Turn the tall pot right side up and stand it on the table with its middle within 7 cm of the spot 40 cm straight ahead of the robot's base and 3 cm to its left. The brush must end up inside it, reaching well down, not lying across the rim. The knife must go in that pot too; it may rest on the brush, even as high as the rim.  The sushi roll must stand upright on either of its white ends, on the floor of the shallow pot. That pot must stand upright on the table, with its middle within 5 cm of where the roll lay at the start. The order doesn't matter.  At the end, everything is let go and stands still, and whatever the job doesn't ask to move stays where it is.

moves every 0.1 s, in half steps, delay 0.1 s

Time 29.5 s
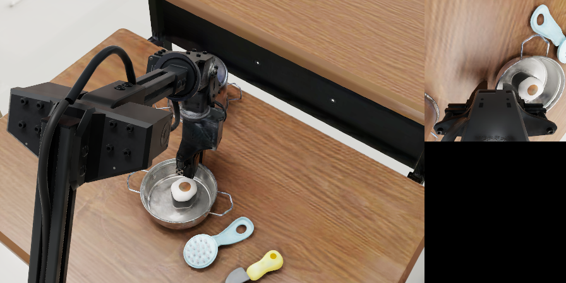C552 R493650357494598483530518594013

R500506498498500500493
R500506498498500500494
R498506498498498500494
R500508498498498500494
R500506498
R500506498
R500504500
hold
R500504498
R502486502
R502466504502502500494
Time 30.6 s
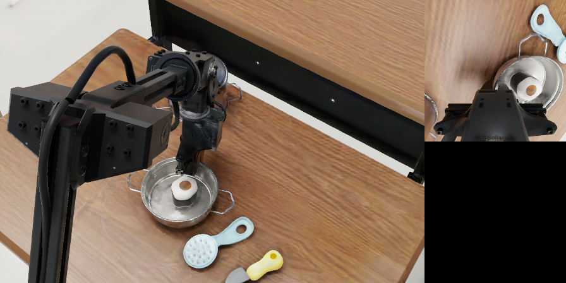C552 R493650357494598483530518594007

R502456502
R502444504
R503456506
R503468508506502497494
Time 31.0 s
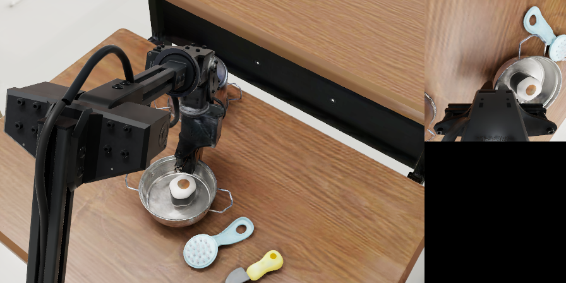C552 R492647357493598481530520593006

R502480504
R502482504
R502482502
R502482502
R502486504
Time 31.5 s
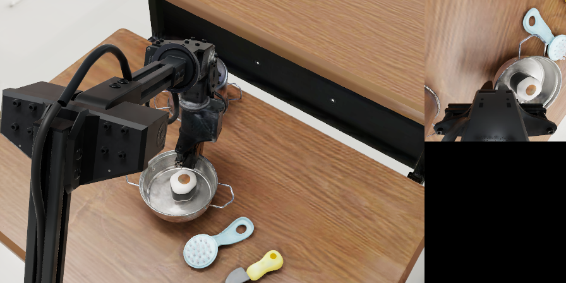C552 R493645357493598482529519594006

R500492502
R500496500
hold
hold
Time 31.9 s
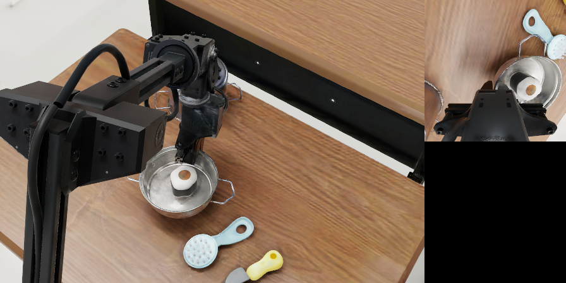C552 R493644357494598483530518594006

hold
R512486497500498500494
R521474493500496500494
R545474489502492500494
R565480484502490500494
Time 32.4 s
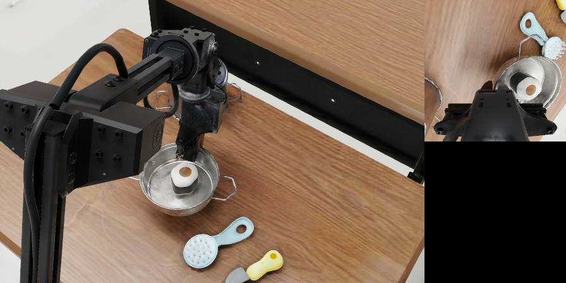C552 R494641357494598482525519595006

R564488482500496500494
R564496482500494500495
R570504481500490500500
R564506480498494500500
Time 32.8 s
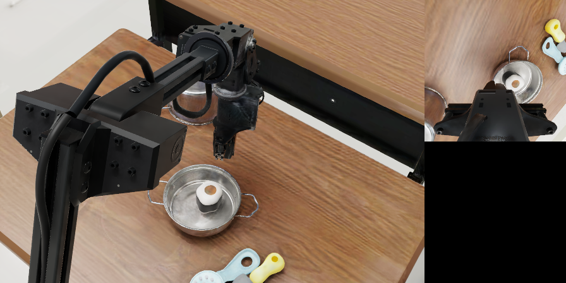C552 R506637354496599484517517597000

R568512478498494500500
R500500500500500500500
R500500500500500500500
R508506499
